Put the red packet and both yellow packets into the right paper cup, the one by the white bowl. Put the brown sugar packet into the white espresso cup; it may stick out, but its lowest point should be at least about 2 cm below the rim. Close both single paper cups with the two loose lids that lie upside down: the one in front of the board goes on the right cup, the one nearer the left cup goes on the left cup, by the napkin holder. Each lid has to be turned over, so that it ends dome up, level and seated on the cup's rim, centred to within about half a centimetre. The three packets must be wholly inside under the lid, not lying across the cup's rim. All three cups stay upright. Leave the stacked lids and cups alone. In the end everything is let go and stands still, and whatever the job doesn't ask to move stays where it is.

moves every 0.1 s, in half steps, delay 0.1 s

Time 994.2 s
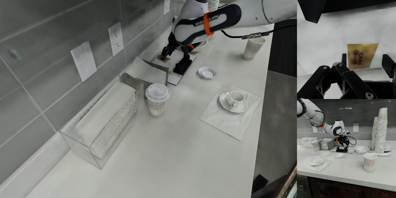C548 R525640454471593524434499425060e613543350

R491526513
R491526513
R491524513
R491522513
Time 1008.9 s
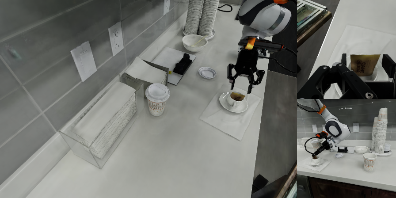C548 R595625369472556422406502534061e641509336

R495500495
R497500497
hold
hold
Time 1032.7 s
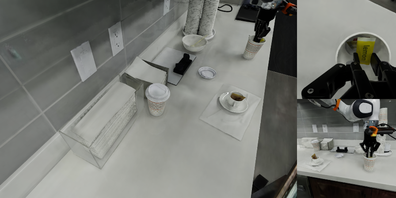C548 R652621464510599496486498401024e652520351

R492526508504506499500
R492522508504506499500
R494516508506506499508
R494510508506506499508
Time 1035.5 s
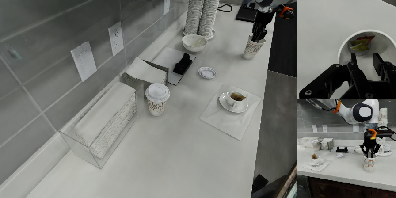C548 R651623466510599498483500401032e651521352

R451408479487506505500
R424438470480510509500
R405474466475514515500
R399502468473516517500
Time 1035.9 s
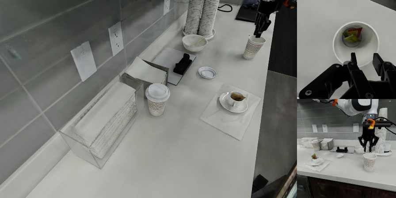C548 R646611462509599493481495402032e650518350

R398522472471518518500
R399532476471518518500
R402534480471518518500
R400534480472518520495
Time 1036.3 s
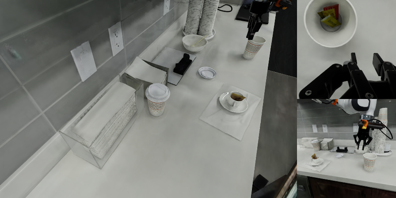C548 R633612455502598480475482405032e648521352

R398534481472518520495
R400532482472516520500
R400534480471516518500
R398534479470518520500
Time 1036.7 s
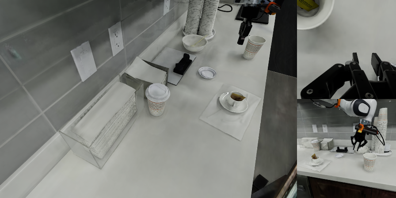C548 R621617450494595468469468410026e646527356

R400534480472518520500
R399534478472518520500
R401532478472516520500
R406530479471516518500
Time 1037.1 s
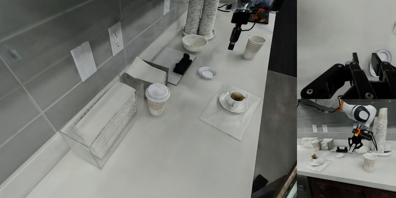C548 R608622445485589458465455418026e644534361

R427520488479512516500
R436516492481510513500
R442512492483510513500
R444508492485510512500
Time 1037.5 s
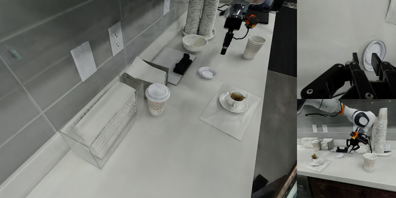C548 R599627441479584451463446424026e643540364

R449508494485508512500
R455504495486508512500
R460502496488506511500
R462502497488506511500
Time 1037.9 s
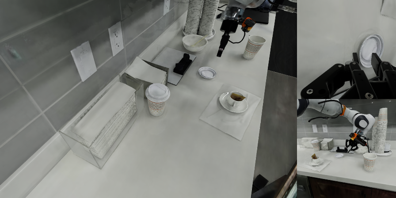C548 R595628440475581447462442428026e642544365

R462500497488506511500
R464502497488506511500
R467502498490506511500
R473500499492504510500
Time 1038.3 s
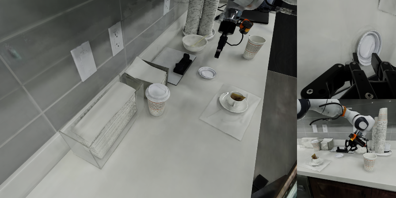C548 R592629439473579445461439431026e642546366

R478496502494504508500
R480494503494504508500
R480492503494504508500
R480494503494504508500
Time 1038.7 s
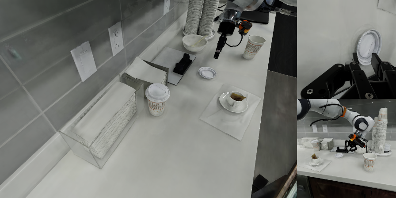C548 R591630438472579445461438431026e642546366

R480494503494502508500
R484496504496502507500
R489496507
R496494507
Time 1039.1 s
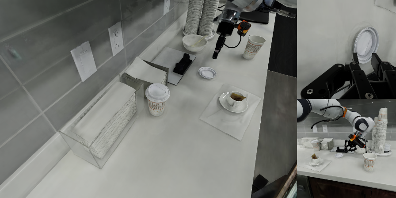C548 R589630438470577443462436433026e642548367

R500492506
R501494504
R500496502
hold
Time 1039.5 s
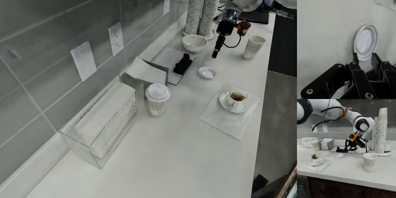C548 R588629439468576443463435434026e642550367

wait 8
R495522487
R485544475
R486542477
R483546473
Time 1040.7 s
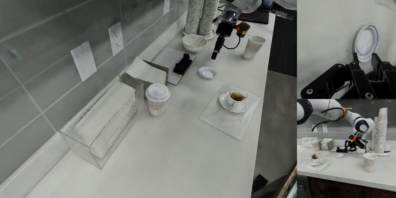C548 R587632438468576443462434434026e642550367

R485542473
R485538475
R490526478
R495518479
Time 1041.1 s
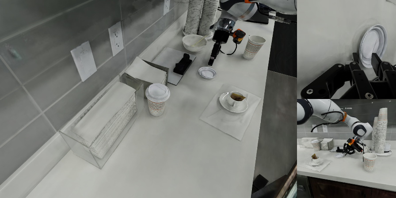C548 R585639435469575442461434435026e641550367

R497512480505498503500
R498506484505496503500
R500504485507496502500
R499502488507496502500
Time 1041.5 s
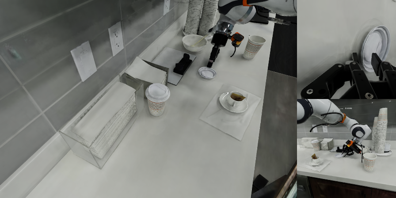C548 R584642433469575442461434436026e640549366

R499506488507496502500
R498512486505496503500
R498516486505496503489
R500520485505496503489
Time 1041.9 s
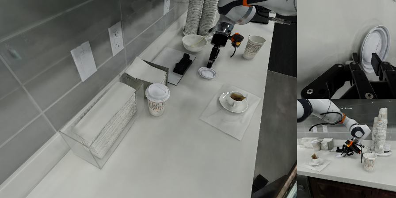C548 R583642432468575442461434436025e640548366

R501520487505496503484
R501516489505496503492
R502514491505496503486
R502510493505496503492
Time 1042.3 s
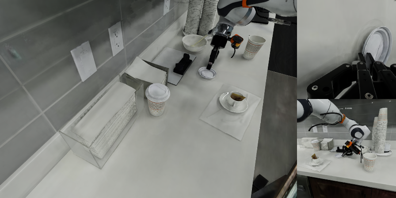C548 R583644431468575442460434436006e640548366

R502510493507494502495
R502508493504496501500
R502508493
R503508495
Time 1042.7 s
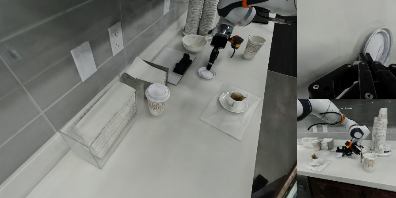C548 R583644431468576443462435434003e640546365

R503508497
R504508499
R504506501
R504506501
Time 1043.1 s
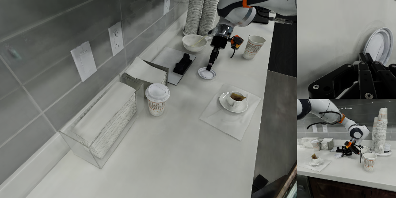C548 R582644430468576443463435434003e640545365

R504506501
R504506501
R504506501
R504506501
R504506501
R504506501
R504506501
R504506501
R504506501
R504506501
R504506501
R504506501
R504506501
R504480501
R504456501
R504424501505500497497
R504396501509500494497
R504370501521500486497
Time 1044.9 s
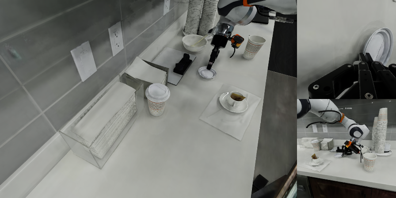C548 R583641431468577444463436433003e640543364

R506358499530500480497
R518376499536504470497
R528398497537506466497
R541426500536510462497
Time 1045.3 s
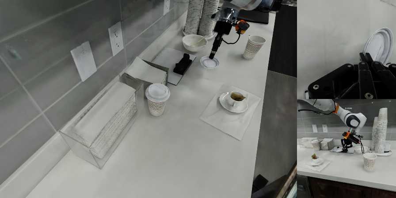C548 R583626433475586456459450424003e639530356

R550446502536512462497
R553458505536514462497
R553460507534516463497
R552458509534516463497
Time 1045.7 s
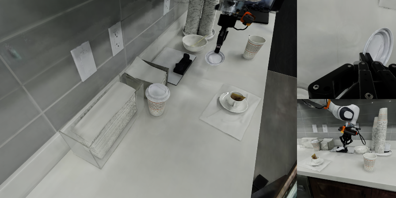C548 R589619435490596474450473418003e638518346

R549454512536516462497
R547454513536516464497
R545454513536516464497
R545452513536516464497
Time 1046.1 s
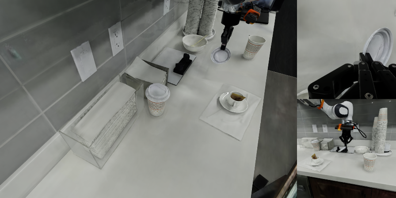C548 R597616438506599492443497418003e637512339

R546452517538516463497
R544452518539516465497
R542452520541516465497
R542452520541516467497
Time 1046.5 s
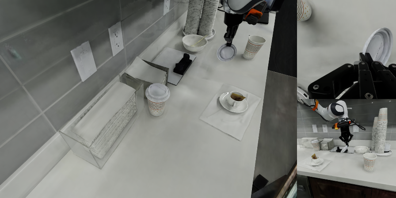C548 R604612440524597508441521422003e636508333

R541452523541516467497
R541452523541516467497
R541450525541516467497
R540448527543516466497
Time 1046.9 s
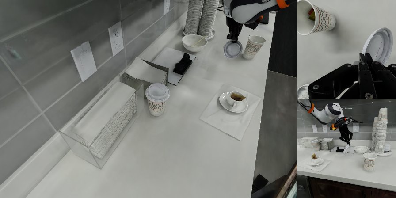C548 R611609443541588523444545430003e635507329

R540448527544516468497
R542446526544516468497
R544442526543516466497
R544440526545516466497
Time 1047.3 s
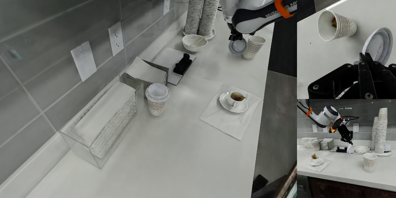C548 R618606446556575536450565442003e634506327

R542440528545518466497
R540442529547516465497
R537442534547516465497
R534446535547516465497
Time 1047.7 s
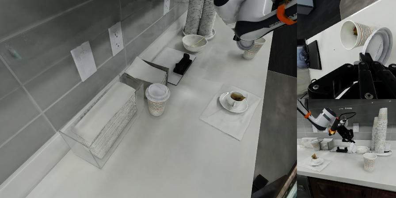C548 R625601448569558544460581457003e632507327

R527448534544514468497
R519452532539512474497
R507456529532508481497
R504456530529508484497
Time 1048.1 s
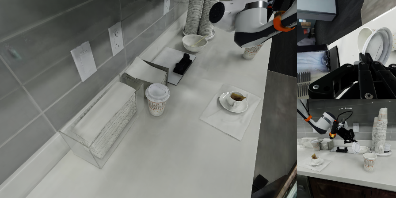C548 R631598449578541548471591470003e628509328

R502454531530508486497
R504452530529508484497
R502452531531508484497
R500452531531506484497
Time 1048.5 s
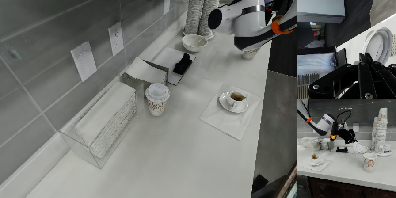C548 R634597450581533549476594476003e627510329

R493456531528506487497
R489460530524504490497
R485460529521504495497
R482460527519504495497
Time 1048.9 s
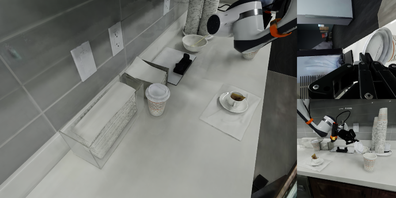C548 R636596451583527549480596481003e625511329

R482460527520504497497
R482462525519504495497
R483470523516502496497
R486480516510502498497
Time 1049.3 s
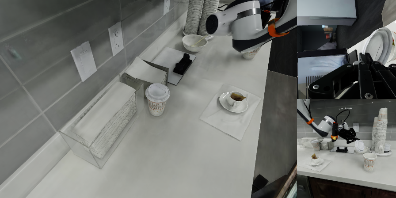C548 R635593453584523549482597486003e624512330

R490490511
R495496505
hold
hold
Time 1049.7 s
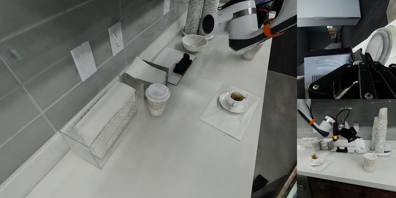C548 R634591455584520550483598490003e623514331

R503502497
R505502497
R505502497
R503500497
hold
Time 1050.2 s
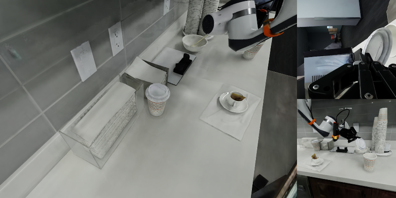C548 R634591455585520549483598490003e623514331

hold
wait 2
R516508506507498488497
R531518515514498476497
R543532524522498464497
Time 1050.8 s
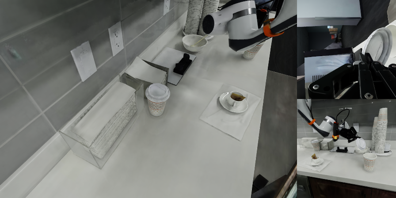C548 R634591455585518550484598491003e622514332

R546542527525500461497
R534538527521500468497
R520534524518500473497
R510524524515500480497
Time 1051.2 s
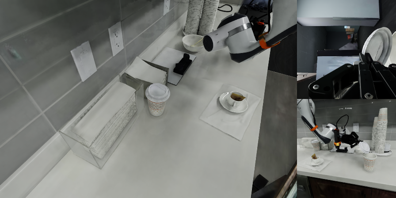C548 R641596457586501551500600499003e618520336

R504518524514498482497
R502516522513498484497
R501514518511498487497
R498514515510498489497
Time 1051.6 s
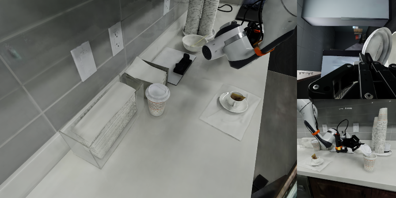C548 R643600458586493551507600503003e615526339

R495514514508498492497
R495514514508498492497
R495510514506500492497
R495506514507500494497
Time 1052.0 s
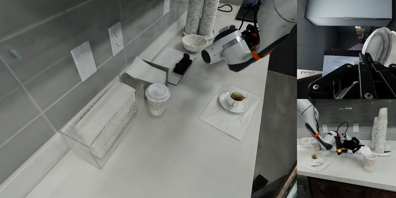C548 R643603458586490551509600504003e613529340

R495502512507500494497
R497498511505500497497
R496498509505500497497
R498498509505500497497
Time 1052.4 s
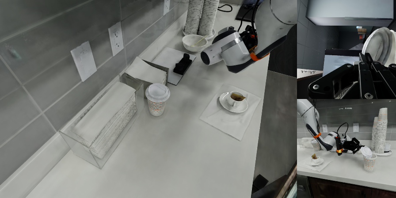C548 R643604459586489551510599505003e612530341

R498498509505500497497
R498498507505500497497
R497500505
R496500501
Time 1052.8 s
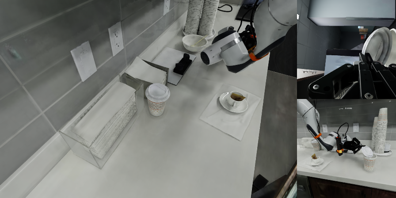C548 R643604460585487550511599507003e612531341

hold
hold
hold
R503500497
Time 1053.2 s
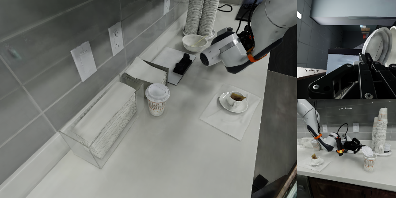C548 R642604460585486551512599508003e610533341

R503500497
R501502496
R501502498
hold
R495500497494500508497
R490500494489500515497
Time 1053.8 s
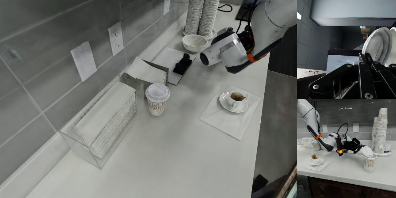C548 R643604460585486550512599508003e611532341

R488504493484498525514
R483508492477498533514
R489512490474498536522
R495516489470498537513
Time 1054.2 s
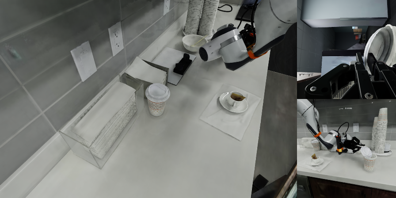C548 R641604460587496550502600505015e612529340

R501520489470496537516
R506522490471496538510
R508522490471496538514
R510522491471496538508
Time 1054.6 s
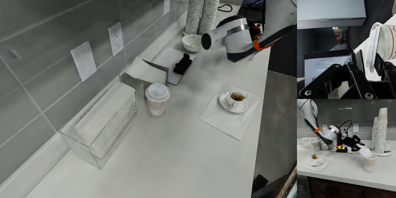C548 R640607460586516549484599495033e618523339

R510520491470494537513
R511518493470494537506
R511518493470494537511
R511516493472494536506
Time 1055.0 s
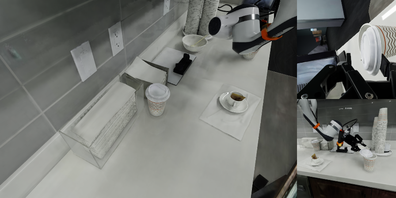C548 R641609461581537546467593484048e624518338

R516514496474492536510
R518512499474492536506
R521512501473492534511
R521510501475492533506
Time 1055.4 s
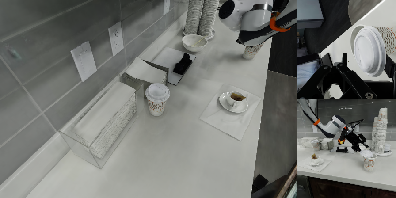C548 R644612462573555541451584475059e631514338

R519510501477492533510
R517510504477492533505
R516512504477492533508
R515510509479492532505
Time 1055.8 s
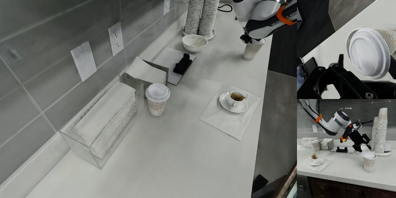C548 R648614463562570535438571467070e636513339

R508504508485492522500
R506504509487490520505
R502508508485490520505
R500510506485492522500
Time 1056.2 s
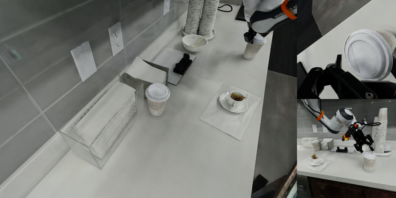C548 R651616464553580529430560462077e641512340

R504508509485492522500
R505508513487492524500
R505510513487492522500
R503508514492492517508
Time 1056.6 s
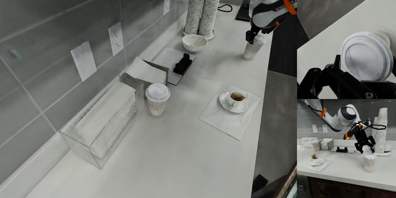C548 R651617464543587523424549458079e644512341

R501506512494492510508
R497504511497492505506
R494504510499492502500
R495504512498492500500
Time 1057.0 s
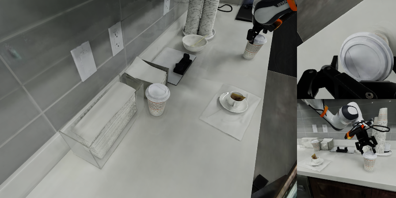C548 R652618464539590521421544457087e646512342

R497502511498492500500
R499502511500494500500
R502502508
R501502504
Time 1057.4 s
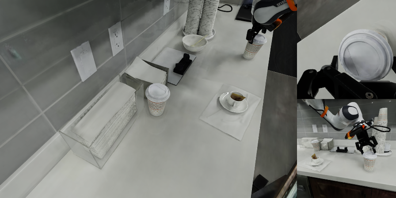C548 R652618465538590522422544455087e646513342

hold
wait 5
R490480492
R478464485
R467428477503500495500
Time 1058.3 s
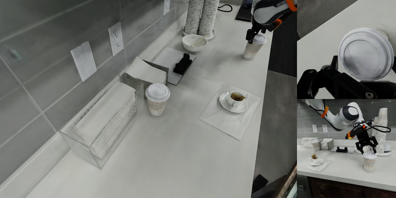C548 R651618466537590522423543454087e646512342

R461396467504500491500
R448400451506502484500
R442420441509504479500
R442448436511506477500
